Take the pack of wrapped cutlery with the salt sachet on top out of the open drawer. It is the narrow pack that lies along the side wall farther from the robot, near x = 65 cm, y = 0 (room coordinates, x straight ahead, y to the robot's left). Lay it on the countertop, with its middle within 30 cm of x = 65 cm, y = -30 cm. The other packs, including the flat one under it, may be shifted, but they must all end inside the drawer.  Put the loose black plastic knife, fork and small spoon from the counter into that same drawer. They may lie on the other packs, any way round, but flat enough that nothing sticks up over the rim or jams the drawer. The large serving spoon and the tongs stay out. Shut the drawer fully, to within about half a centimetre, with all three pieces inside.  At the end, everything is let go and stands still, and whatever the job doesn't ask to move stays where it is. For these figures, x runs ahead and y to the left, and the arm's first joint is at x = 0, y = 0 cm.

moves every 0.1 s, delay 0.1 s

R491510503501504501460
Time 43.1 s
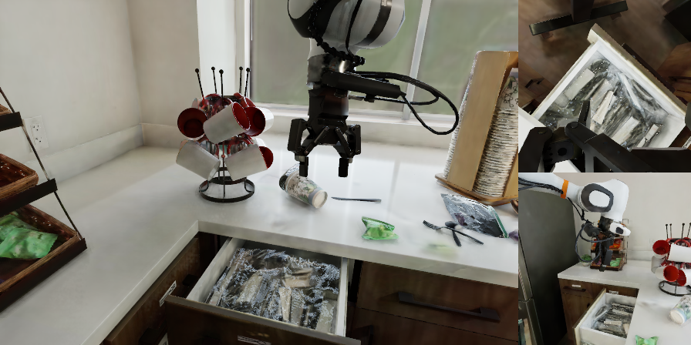C522 R533561388496595470409484461087e584474301

R482521507502507503460
R465540513503514505460
R452555517504519507466
R443565520505522508476
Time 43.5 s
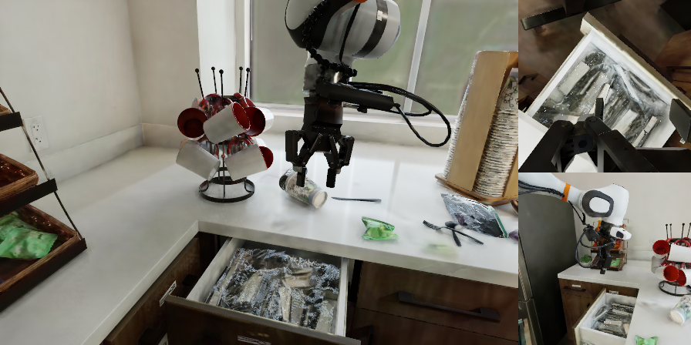C522 R528567390491596472407481467060e582474303

R440570522505524508486
R440570522505525508500
R440570523505525508500
R441569523505526508500
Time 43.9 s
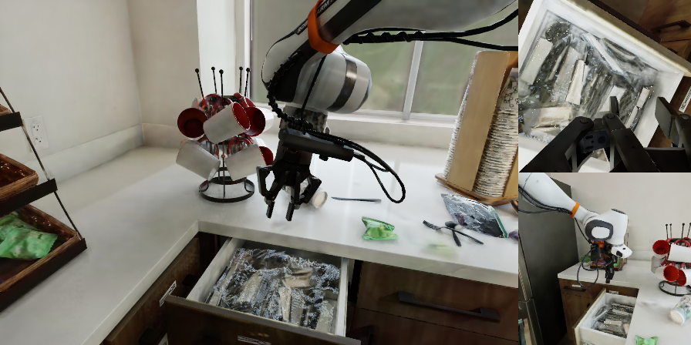C522 R510588396477595481404474487040e575476310

R442570524505526508500
R446572523505525508500
R450573523505525508500
R459567520504522507500
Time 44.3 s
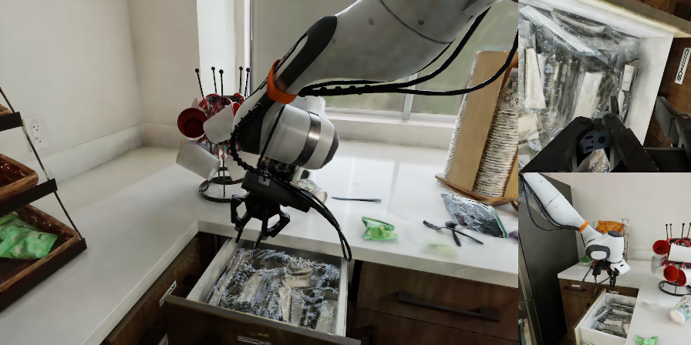C522 R493608402465593494407465509040e564481320

R466559519504518506500
R475542517504513505500
R481528517504509504500
R487514514503505503500
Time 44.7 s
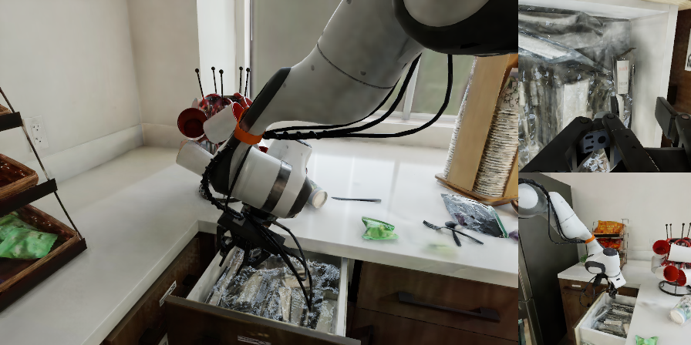C522 R484626404460592503412461525040e554489329

R492504512502502502500
R495499511502501502500
R496498509
R497498508
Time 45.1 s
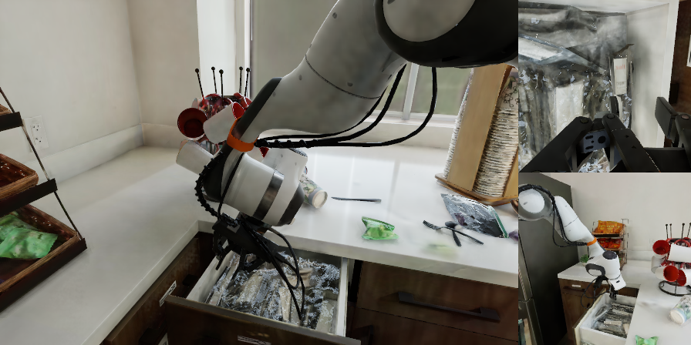C522 R482629406459591505413460527040e551491331

R498499507
R498500506
R499501504
R499501502
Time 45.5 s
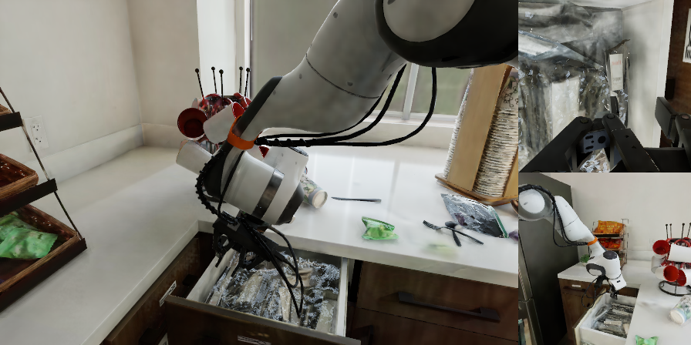C522 R482628407458591506413458527040e551492332

hold
hold
hold
hold
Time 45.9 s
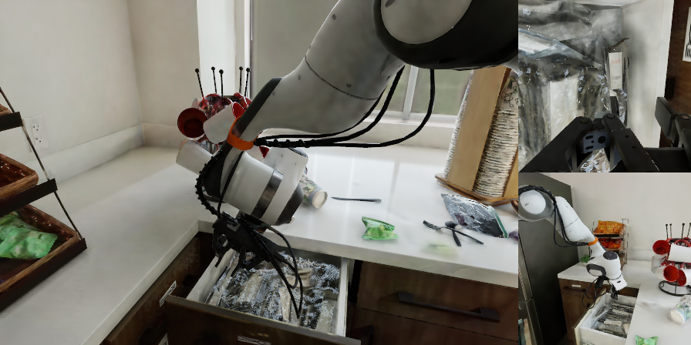C522 R482628408458591507413458527040e551492332

hold
R499511495500500501500
R497522490501500502500
R494537487501500503500
R492547485501500503500
R489546491
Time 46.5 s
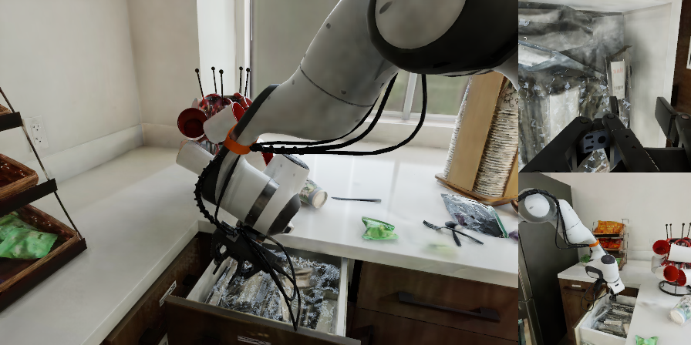C522 R480634404456589508415455527040e550495335

R486541499
R487531505
R489523507
R492516507
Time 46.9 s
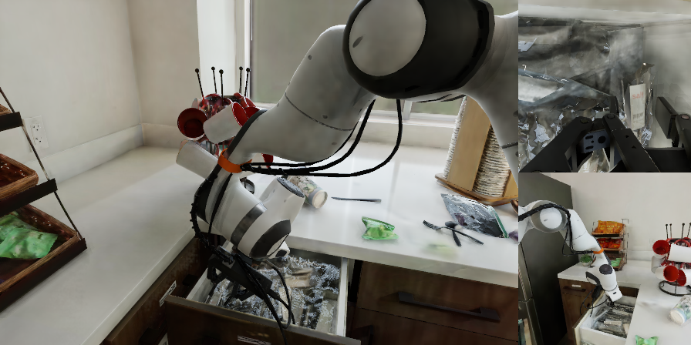C522 R478646402455589507415455527040e547502341

R495512506
R497510505
R498509503
R499506503
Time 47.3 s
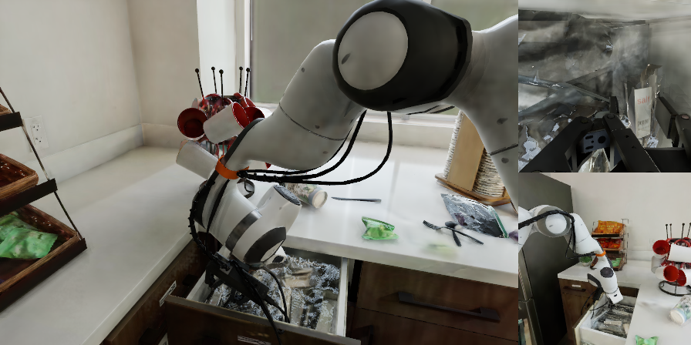C522 R476650403454589507415454527040e545505344

R499504502
R504502501
R508501499
R511501498
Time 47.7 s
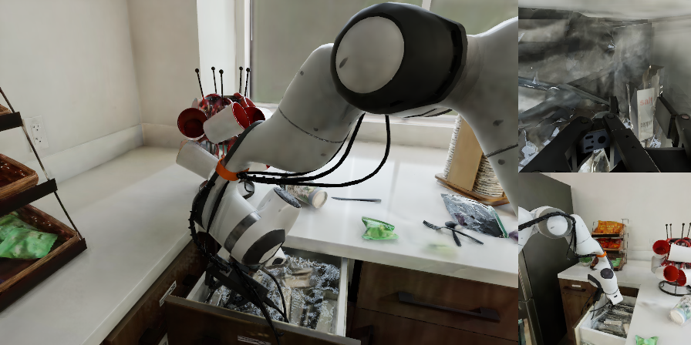C522 R476651403454588508416454527040e545506345

R514501497
R512501496
R510501496
R508500495
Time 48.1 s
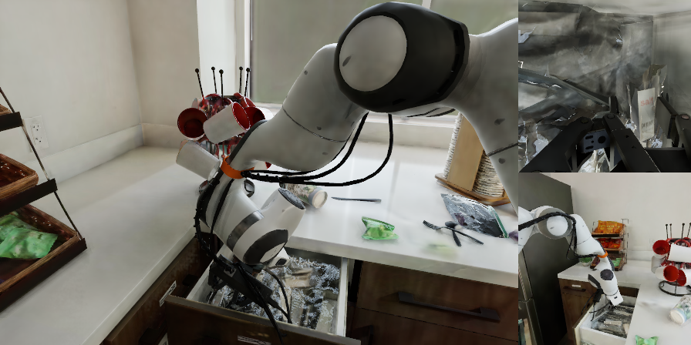C522 R478651404453588508416453527040e547506346

R506500495
R506499495
R506499495
R506499495
R505499496
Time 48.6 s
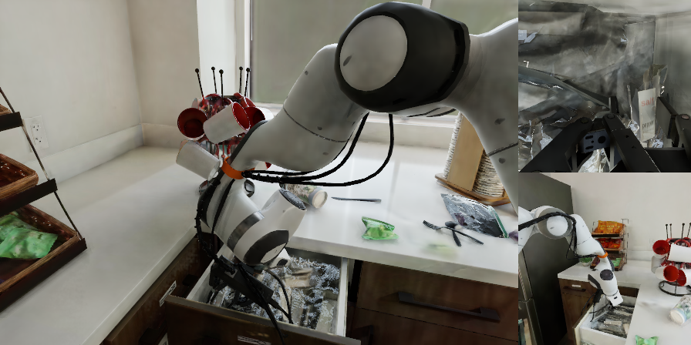C522 R479652403454588508416453527040e547506346

R504498497
R503499498
R501499499
hold
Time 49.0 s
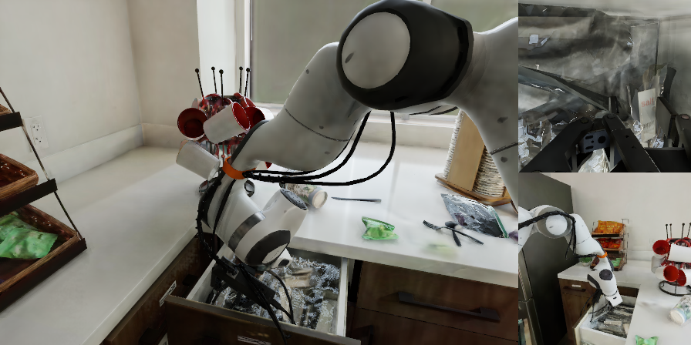C522 R480651402454589508415454527040e547505345

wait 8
R499494501
R499489501
R494488502502498498500
R490489502503497495500
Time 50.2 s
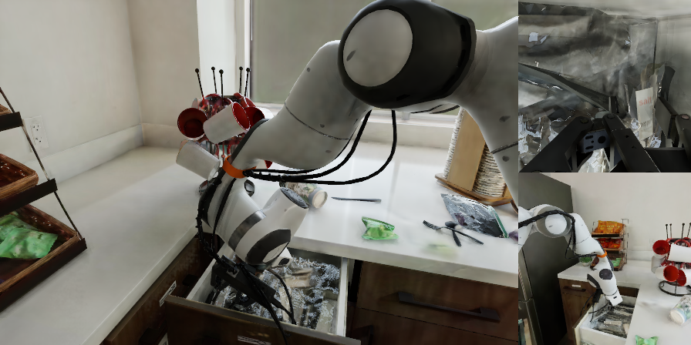C522 R479650403454589508415454525040e547505345

R491497500503498495500
R492504498502500495500
R496510498501501497500
R499514501500502498500
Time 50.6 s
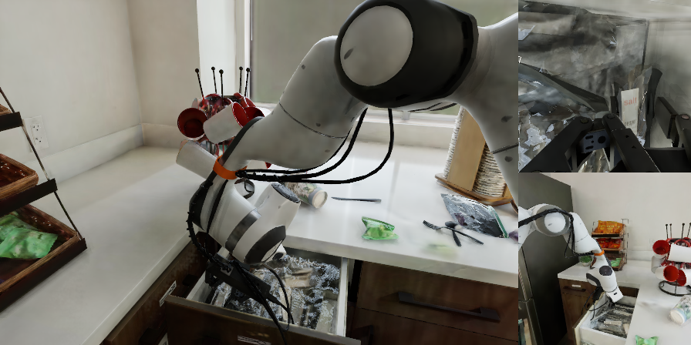C522 R477648403457590509413456521040e545504343

R502516504500502498500
R502515507
R500512508
R498509509
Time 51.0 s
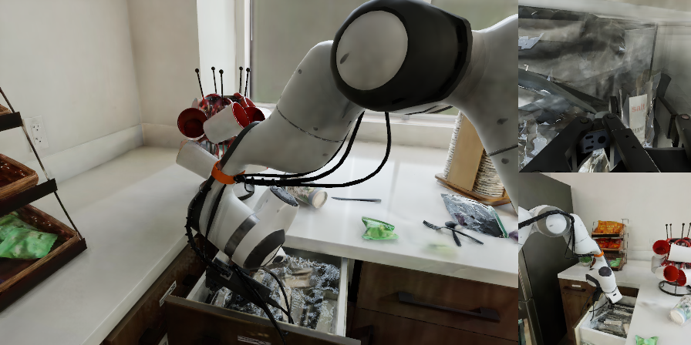C522 R478651402458590509412457521040e545505343

R497507509
R497507508
R497506507
R497507507
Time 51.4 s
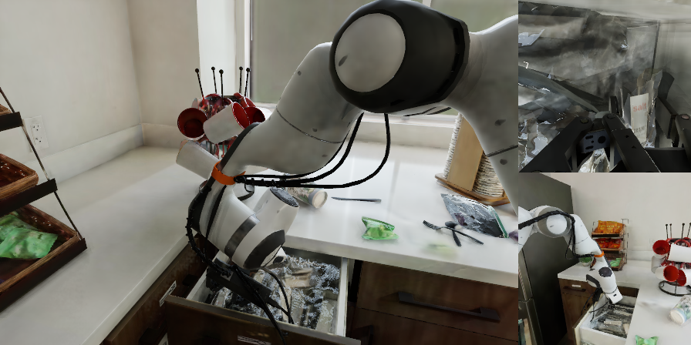C522 R478651402458590509412457521040e544506344

R497506506
R498505504
R498503502
hold
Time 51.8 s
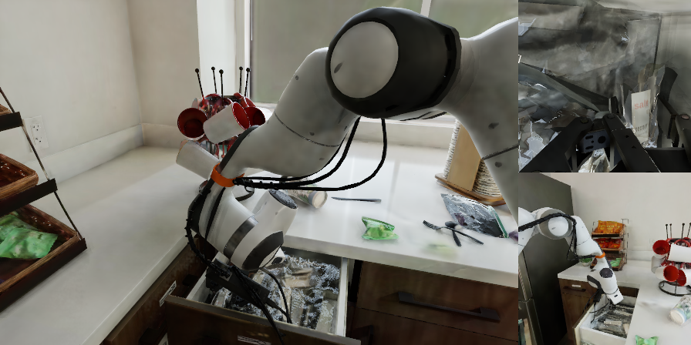C522 R477653404458590510412457522040e544507345

hold
hold
hold
hold
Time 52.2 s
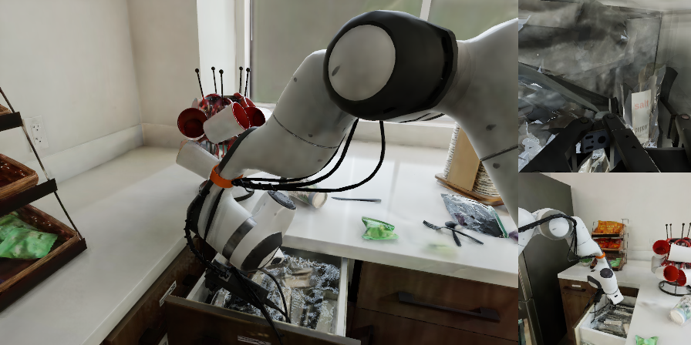C522 R477653404458590510412457522040e543508345

hold
hold
R501499499
R501499499
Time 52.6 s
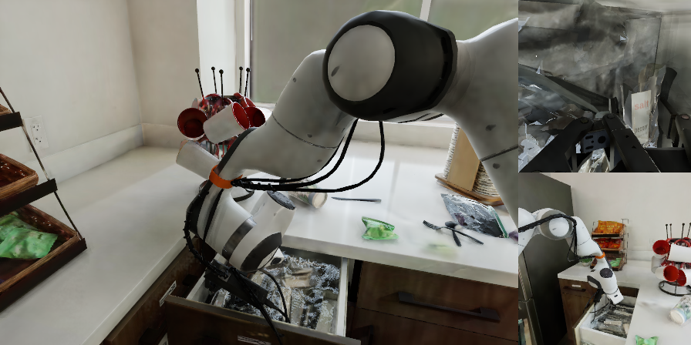C522 R477653404459590510412457522040e543508345

R501499499
R501498499499500500460
R501498499499500500460
R501498499499500500462
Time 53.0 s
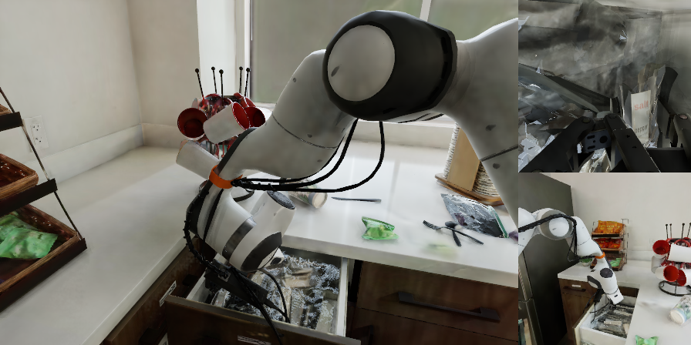C522 R477653405459590511412457522033e543508345

R500498498499500501472
R500498497499500501473
R500498497499500501473
R500486490
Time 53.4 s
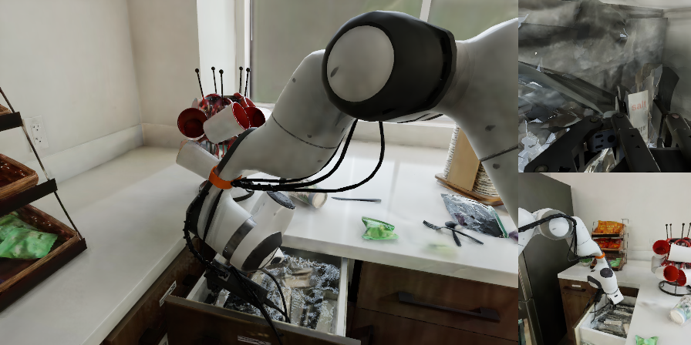C522 R477653405459591511412458523027e543507344

R501475484
R503451477500493499490
R505431473501486498490
R509414476502476496490
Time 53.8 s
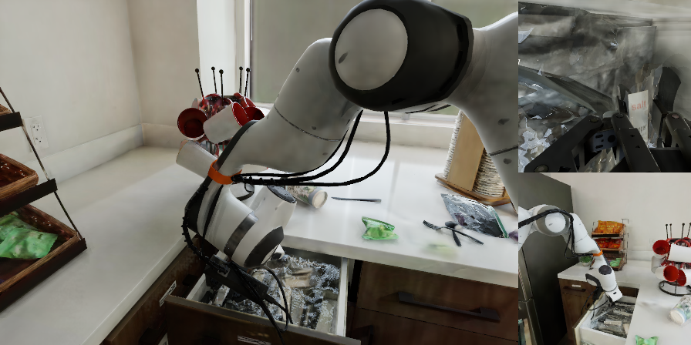C522 R477647402459591510411458519027e545502340

R514404480502470494490
R520402485502465493490
R525405489502463492490
R535424506503461492490
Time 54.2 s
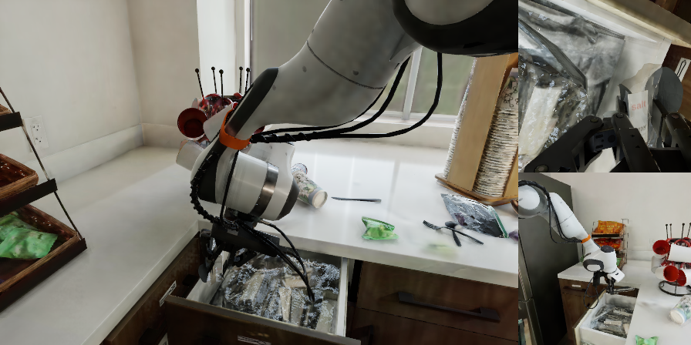C522 R478620399463593500408463489027e553488326

R543443522504459492490
R551470544504457492490
R555490561504457492490
R557503573503457493490
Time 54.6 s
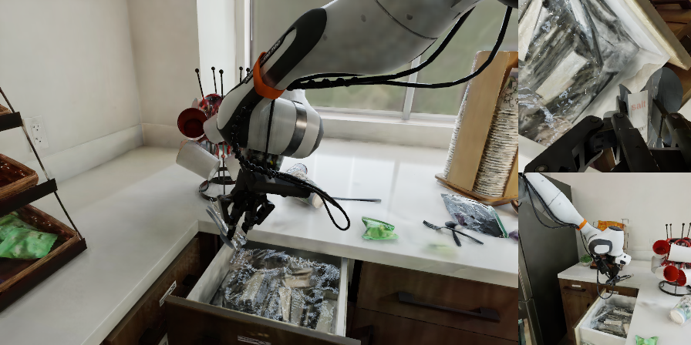C522 R492601404473596491416472453027e563482320

R555510578503457493490
R551512579503458493490
R548512579503459493490
R542512574502461494490
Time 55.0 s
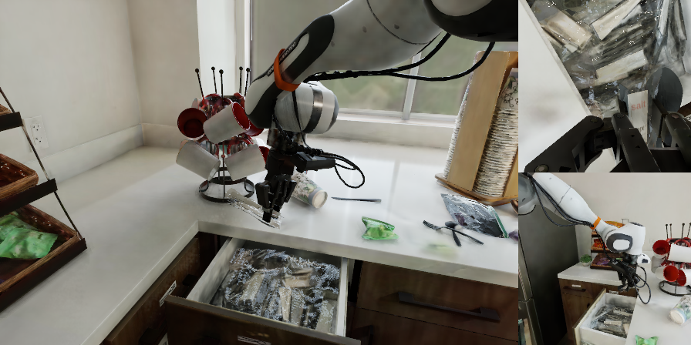C522 R511600423485598487439480423027e563486330

R538512569502463494490
R528520557501470496490
R520529546501476497490
R509534532500484499490
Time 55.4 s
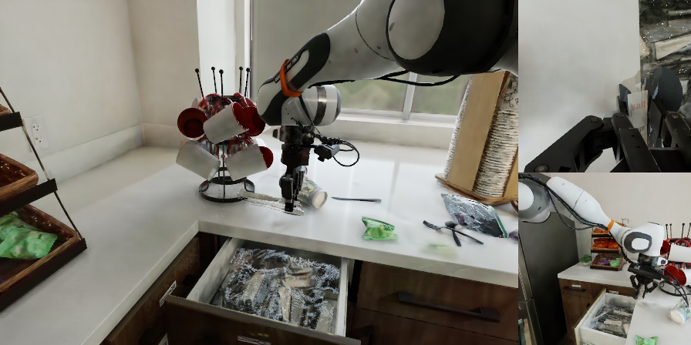C522 R524603439496599486464486408027e561494341

R502536522500489500490
R498529516500493500490
R496522515501495501490
R496514515502495502490
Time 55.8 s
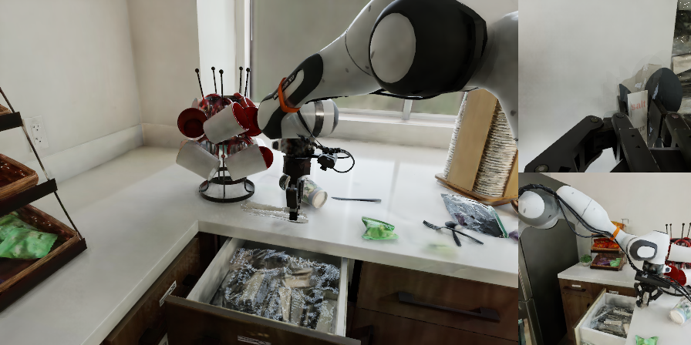C522 R527612442499599484471485406027e560499346

R495509515502495502490
R495506515502496502490
R495505515502496502490
R495506514502496502490
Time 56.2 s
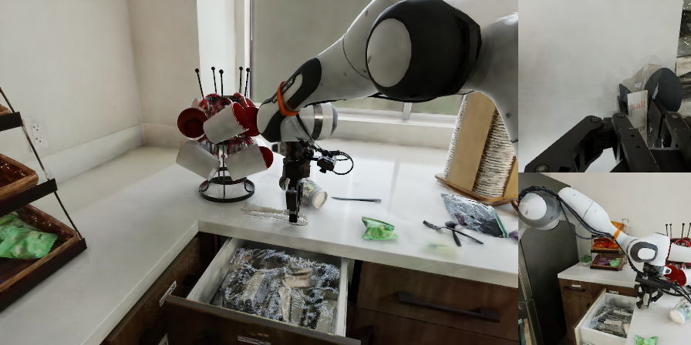C522 R527613442500599484471485405027e559500347

R496507513502496502490
R496507512502497502490
R497506509501498502490
R498503505
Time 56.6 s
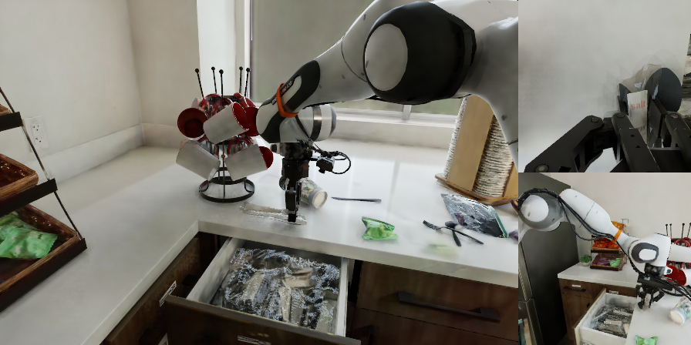C522 R526614445499599486474486405026e559501348

R499500502
R499498500
R499497499
R499498498
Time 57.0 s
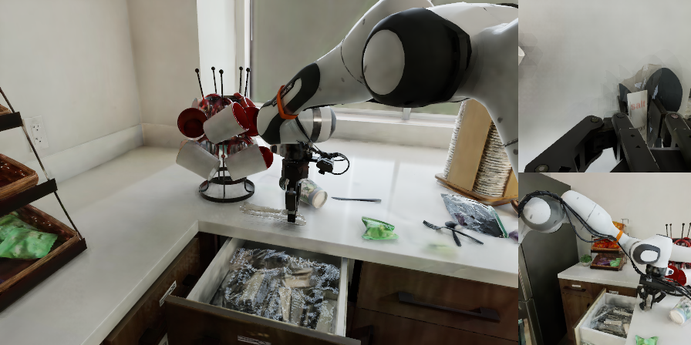C522 R526615446498599486475486404026e559503350

R499499497
R500499497
R500499497
R500499497
R500499497
R500499497
R500499497500500500515
R500499497500500500515
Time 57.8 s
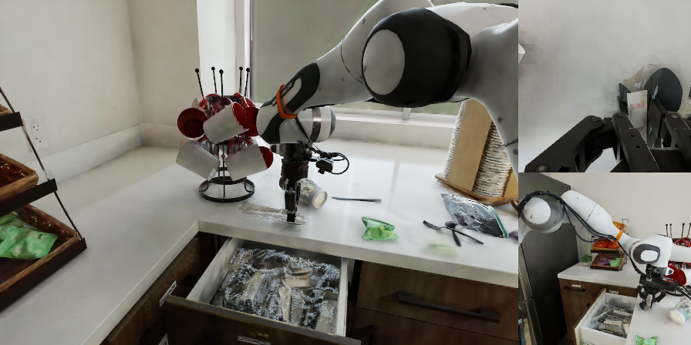C522 R526615446498599486475486404026e559503350

R500499497500500500515
R500498497500500500508
R501485497
R501472498
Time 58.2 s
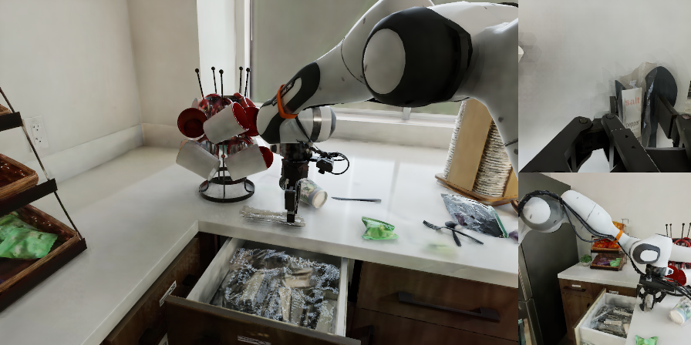C522 R526615446498599486475486404041e560502349

R509450499501499499500
R519433498501497499500
R544441508502496498500
R566456519503494498500
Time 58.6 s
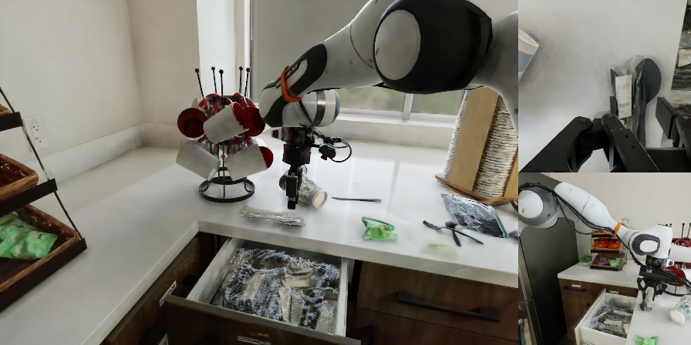C522 R527602447496599489476488404041e562498346

R582476528503494497500
R589492533503494497500
R587501538502493496500
R582504544503493497500
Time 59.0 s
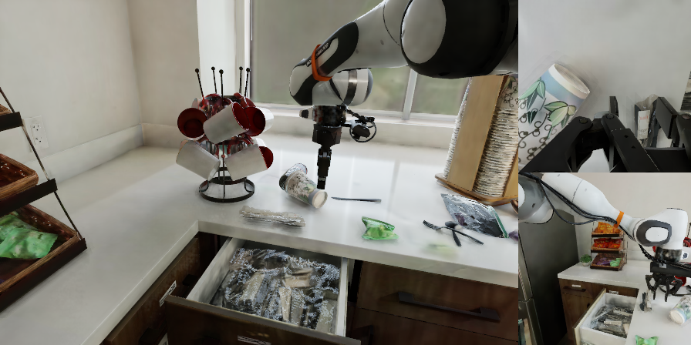C522 R549592454496600493480493402041e569494344

R575509552504493497500
R571514557504493497500
R560517555503493497500
R550518552503494497500
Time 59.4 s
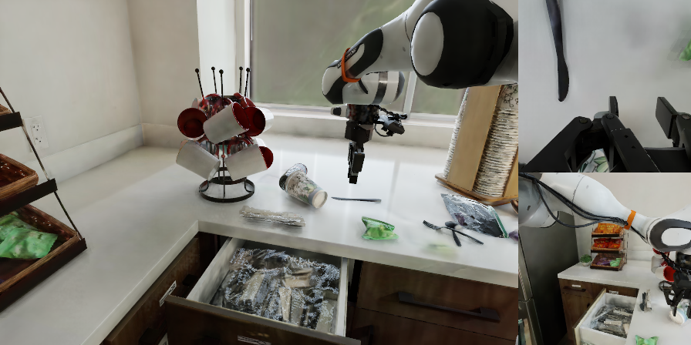C522 R573592465498600497485497401041e575498350

R534515542502495498500
R522512533501496498500
R510508523
R503505515
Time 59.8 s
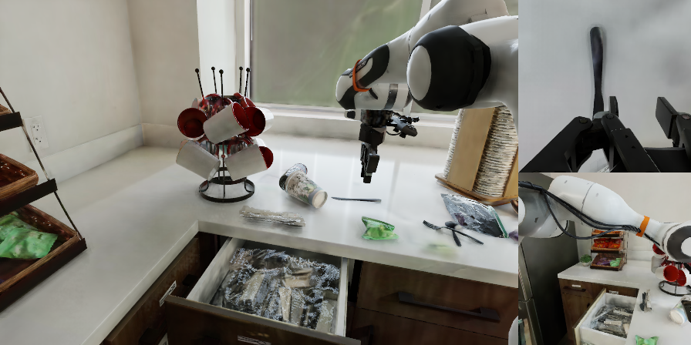C522 R584596475499600501489501401041e579505357

R501503510
R501502507
R501502506
R501503505
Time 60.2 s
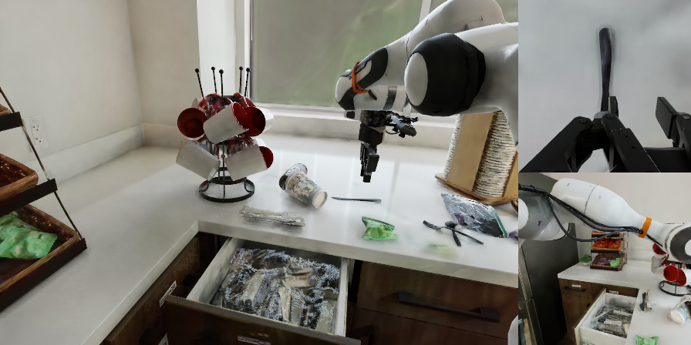C522 R584596477500600501489501401041e579507358

R501503506
R502500507
R501498506
R501496504
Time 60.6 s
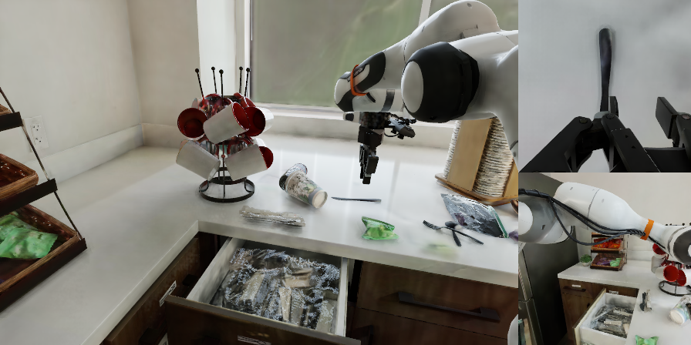C522 R585598478500600499490499400041e579510360

R500496502
R500497500
hold
R500500498
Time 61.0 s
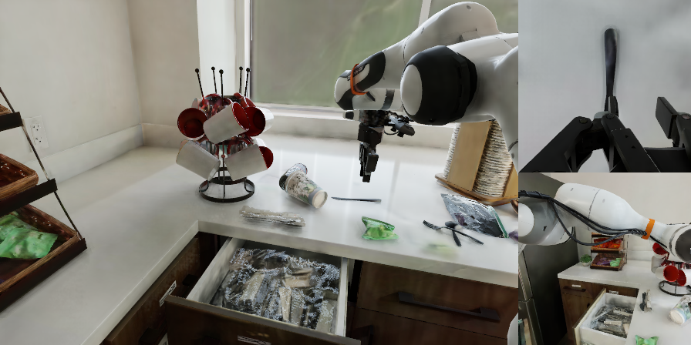C522 R585597479500600500491500400041e579511360

R500501498
R500501498
R500501498
R500501498
R500501498
R500501498
R500500498
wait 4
R501509505500500500491
R502519510500499500491
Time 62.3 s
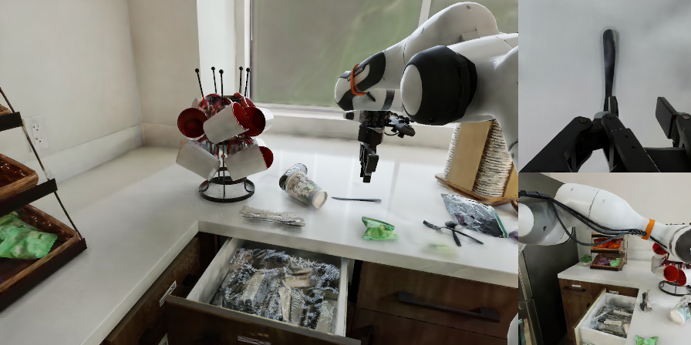C522 R585597478500600499490499400040e579511361

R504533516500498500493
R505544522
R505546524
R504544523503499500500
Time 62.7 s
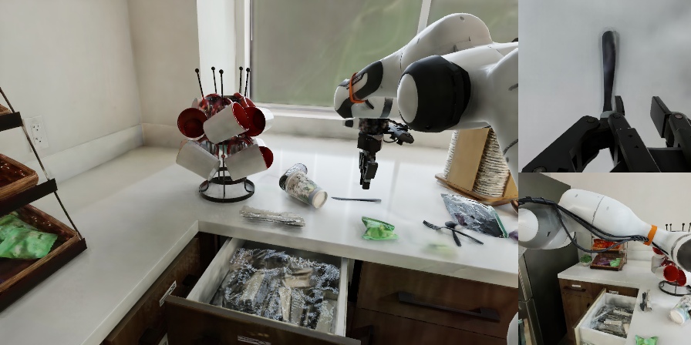C522 R585605479500600497492497400032e579514363

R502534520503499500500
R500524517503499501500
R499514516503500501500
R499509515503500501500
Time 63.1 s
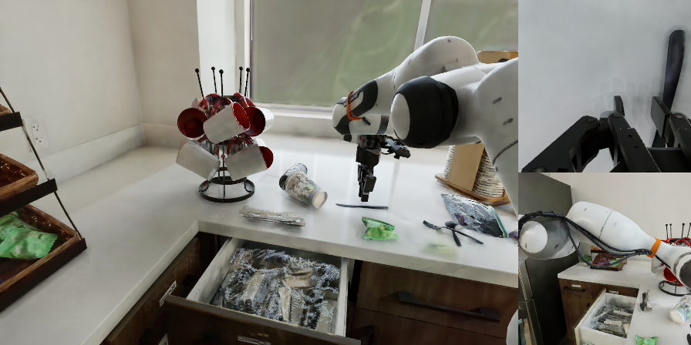C522 R586615480501600497493497400032e579520366

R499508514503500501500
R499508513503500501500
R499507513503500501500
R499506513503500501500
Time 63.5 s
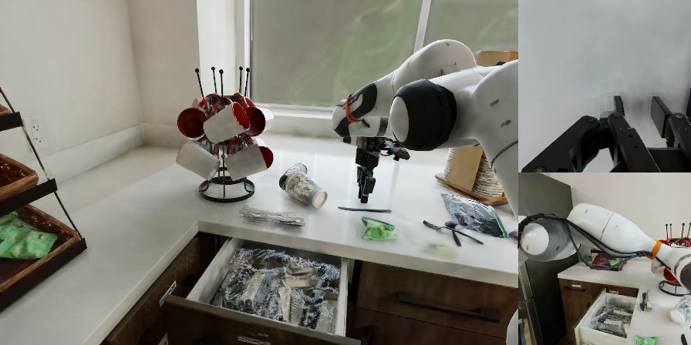C522 R586617481501600497493497400032e579521366

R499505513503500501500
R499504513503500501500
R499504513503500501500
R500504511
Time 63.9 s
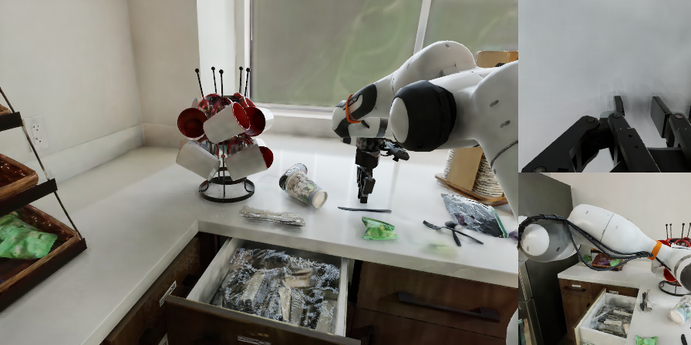C522 R586617482501600498493498400032e579522367

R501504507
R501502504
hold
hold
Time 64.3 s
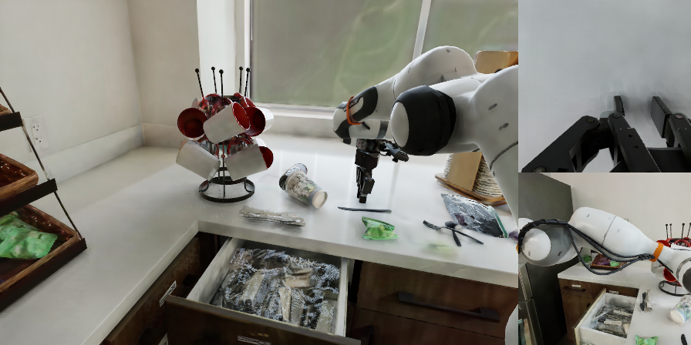C522 R586618484500600500492499400032e580524368

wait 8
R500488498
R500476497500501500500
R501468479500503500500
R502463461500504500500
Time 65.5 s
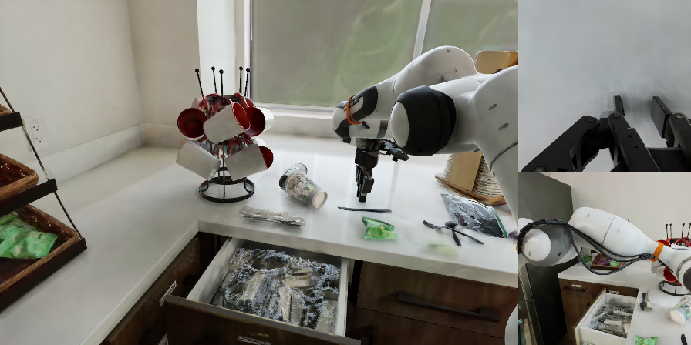C522 R586616485500600500493500400032e580523367

R504472444499505500500
R504482434499505499500
R503500442498505499500
R502514454499504499500
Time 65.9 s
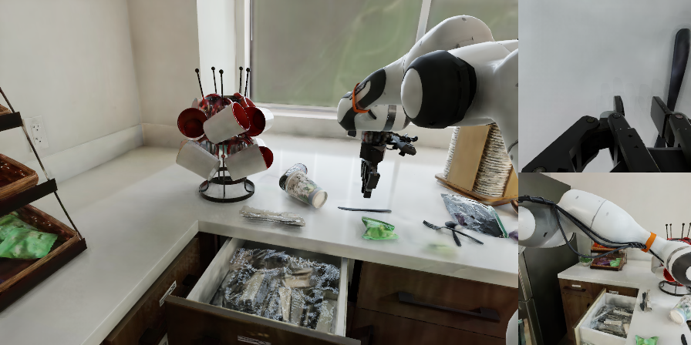C522 R587610476499600501491501400032e580511361

R502519468499504499500
R502518479500503499500
R502511486500503499500
R501505491
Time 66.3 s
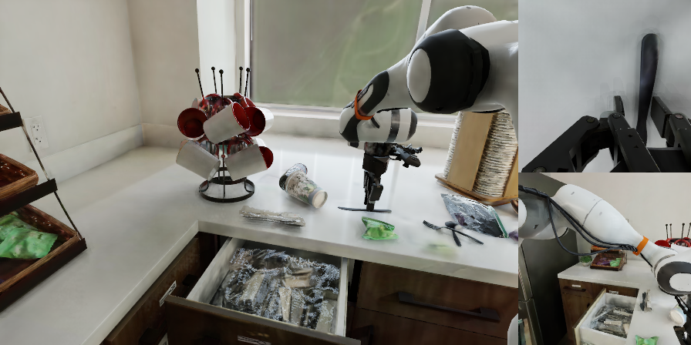C522 R587617468499600499490499401032e579506357

R501501494
R501500495
R501500495
R501500495
R501500495
R501500495
R501500495
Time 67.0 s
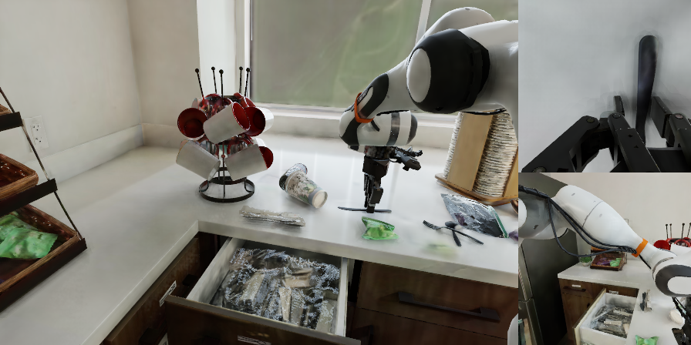C522 R587618468499600500489500401032e579506357

R501500495
R501500495
R500500495
R500500497
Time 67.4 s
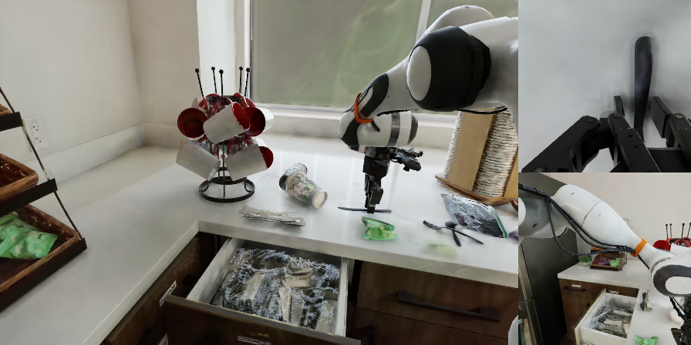C522 R588618467500600500488500401032e579505357

hold
hold
hold
hold
R499501500500500500468
